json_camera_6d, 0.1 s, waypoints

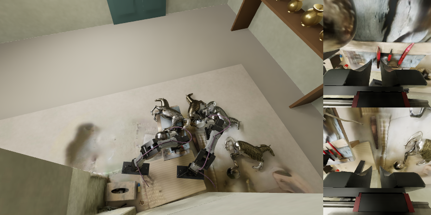R 392 258 1322, -3 26 97, 99 -9 6, 25. L 107 359 1399, -13 24 96, 96 -22 19, 27. Camera 1672, 0 -47 -88
{"right": {"position": [0.392, 0.258, 1.322], "rotation": [-0.097, -0.963, 0.252, 0.995, -0.085, 0.058], "gripper": 0.025}, "left": {"position": [0.107, 0.359, 1.399], "rotation": [-0.261, -0.944, 0.201, 0.957, -0.225, 0.185], "gripper": 0.027}}

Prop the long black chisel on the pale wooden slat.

{"right": {"position": [0.392, 0.258, 1.323], "rotation": [-0.097, -0.963, 0.250, 0.995, -0.087, 0.053], "gripper": 0.025}, "left": {"position": [0.112, 0.336, 1.356], "rotation": [-0.263, -0.944, 0.200, 0.960, -0.236, 0.147], "gripper": 0.028}}
